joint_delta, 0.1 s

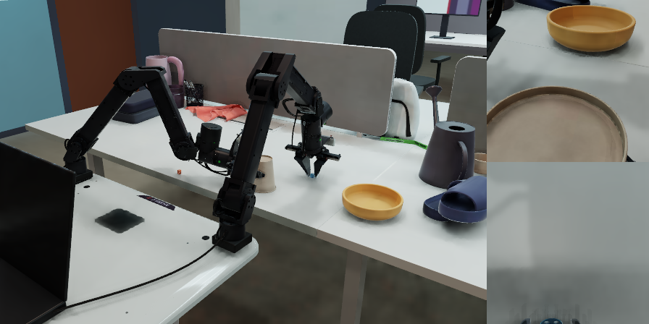R joints 4 117 86 -44 0 1, 436 -273 15, 20 1 -98, 6 -100 0, 25. L joints -56 130 61 60 14 5, 288 -190 59, 34 -93 -16, -94 -34 1, 74. Camera -687 -853 575, 74 56 -39, 60 -80 0

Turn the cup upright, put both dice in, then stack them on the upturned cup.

R500492515470498496501 L497501505495497499495
